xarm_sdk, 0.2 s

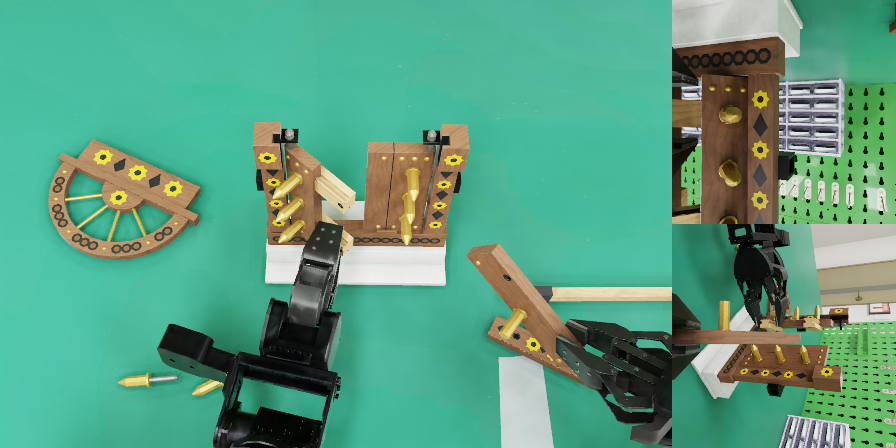R 416 -162 145, 59 76 -27, 79 -62 0, 12. L 544 67 97, 97 -23 -1, 1 -1 100, 40. Camera 140 55 832, 50 0 -86, 1 -100 0
right.set_servo_cartesian([416.3, -161.6, 145.4, -179.8, -74.6, 51.7])
right.set_gripper_position(99)
left.set_servo_cartesian([543.6, 67.1, 96.6, 90.4, -0.3, 76.8])
left.set_gripper_position(323)

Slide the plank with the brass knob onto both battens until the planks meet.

right.set_servo_cartesian([416.5, -161.6, 145.3, -179.8, -74.5, 51.7])
right.set_gripper_position(0)
left.set_servo_cartesian([541.7, 63.1, 97.1, 90.4, -0.3, 76.3])
left.set_gripper_position(328)
